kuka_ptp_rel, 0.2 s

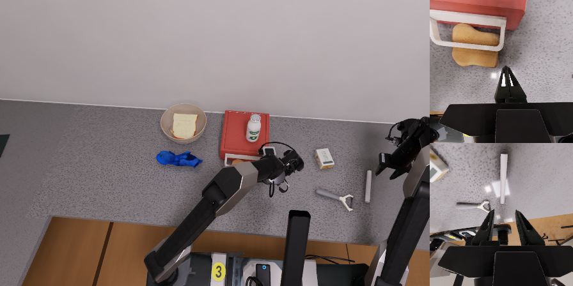R joints -15 130 -124 86 2 -1, 353 -420 131, -14 3 -99, -26 -97 0, 42. L joints -52 135 -110 47 24 -52, 343 -2 69, 40 3 -92, 7 -100 0, 0. Camera -102 147 1002, 53 5 -85, 8 -100 -1

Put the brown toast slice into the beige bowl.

L: PTP_REL {A1 0.09, A2 0.09, A3 0.15, A4 -0.22, A5 -0.02, A6 0.08}
